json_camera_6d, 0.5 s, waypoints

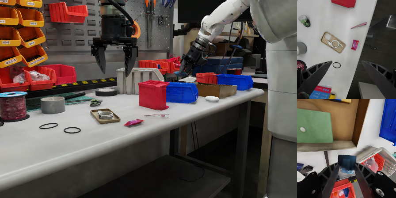R 175 -137 1353, -49 83 28, -62 -11 -78, 33. L -103 -81 747, 0 98 21, 85 11 -51, 82. Camera 239, 0 -98 -20
{"right": {"position": [0.175, -0.137, 1.353], "rotation": [0.615, 0.553, -0.562, -0.617, -0.106, -0.780], "gripper": 0.033}, "left": {"position": [-0.103, -0.081, 0.747], "rotation": [0.519, -0.175, 0.836, 0.855, 0.108, -0.508], "gripper": 0.082}}

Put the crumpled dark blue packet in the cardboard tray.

{"right": {"position": [0.219, -0.121, 1.305], "rotation": [0.595, 0.539, -0.597, -0.659, -0.097, -0.745], "gripper": 0.013}, "left": {"position": [-0.103, -0.081, 0.747], "rotation": [0.519, -0.174, 0.837, 0.855, 0.108, -0.508], "gripper": 0.082}}
